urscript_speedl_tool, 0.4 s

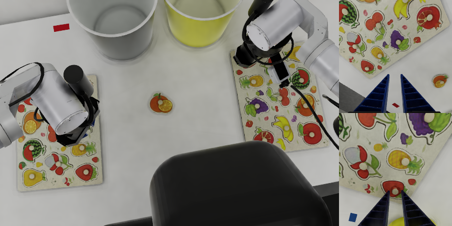R 212 1085 382, 0 100 0, -85 0 -53, 25. L -198 1010 178, -1 100 0, 52 1 85, 24. Camera 1112, 0 98 21, 100 0 0

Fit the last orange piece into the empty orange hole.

speedl(in_tool([0.009, -0.004, -0.035, 0.00, 0.00, 0.00]), a=5) # right
rq_move(193) # right
speedl(in_tool([-0.074, 0.118, 0.020, 0.01, -0.01, -0.41]), a=5) # left
rq_move(194) # left
